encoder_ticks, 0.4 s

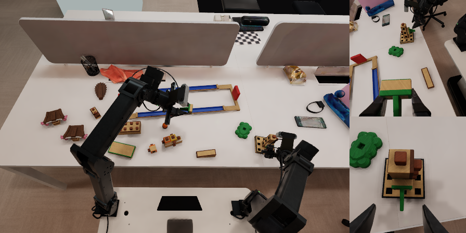R joints -44 59 38 -33 -22 -27, 237 -444 107, 63 -11 -77, -18 -98 -1, 53. L joints -28 104 117 -64 48 58, 313 -20 320, -3 -85 -52, -97 14 -18, 31. Camera -93 41 915, 53 -2 -85, 0 -100 2
1544,2717,2486,1668,1798,1742,53,1729,3235,3375,1319,2597,2705,31

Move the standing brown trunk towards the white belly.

1591,2802,2449,1808,1828,1787,54,1729,3235,3375,1319,2597,2705,0
